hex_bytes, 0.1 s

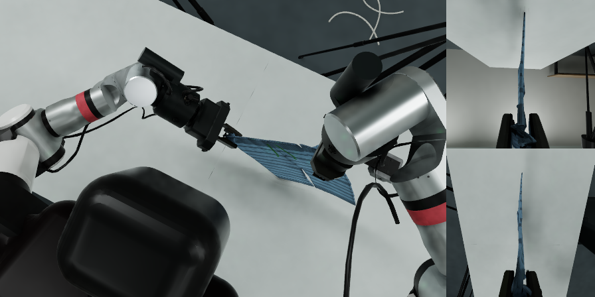R 192 685 143, 16 98 -8, -45 0 -90, 12. L 26 874 213, 70 64 -30, 35 5 93, 12. Camera 1131, 0 98 21, 100 0 0

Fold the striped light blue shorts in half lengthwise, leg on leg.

800800800800800800FFF7FC7F9804800800800FFF
